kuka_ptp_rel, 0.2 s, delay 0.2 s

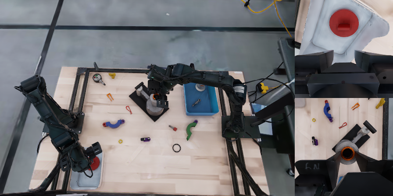R joints -14 113 107 -64 -5 -15, 110 -21 181, 1 33 -94, 100 0 1, 35. L joints -52 73 47 -46 3 6, -220 308 109, -29 -15 -94, 49 -87 -1, 38. Camera -297 23 1031, 42 1 -91, 3 -100 1

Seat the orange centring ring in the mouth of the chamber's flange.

R: PTP_REL {A1 -0.02, A2 -0.04, A3 -0.10, A4 0.09, A5 -0.05, A6 -0.24}
R: GRIP(47.1)
L: GRIP(37.9)
